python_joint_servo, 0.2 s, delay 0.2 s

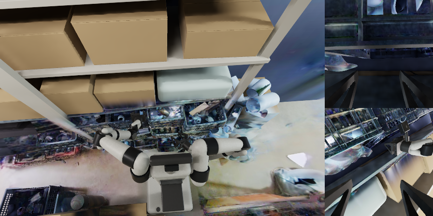R joints -45 66 -119 -115 -133 60 -19, 250 -72 1024, 77 63 -15, -52 74 43, 78. L joints -72 48 -116 -98 -89 40 -38, 484 196 1003, 91 0 -42, -1 100 -2, 66. Camera -139 35 2209, 47 -2 -88, -8 -100 -2
right.servo_j([-0.788, 1.148, -2.075, -2.006, -2.324, 1.048, -0.323])
right.gripper.move(0.078)
left.servo_j([-1.257, 0.835, -2.020, -1.704, -1.554, 0.703, -0.655])
left.gripper.move(0.066)

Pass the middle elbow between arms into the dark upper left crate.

left.servo_j([-1.321, 0.989, -2.107, -1.920, -1.708, 0.718, -0.760])
left.gripper.move(0.068)
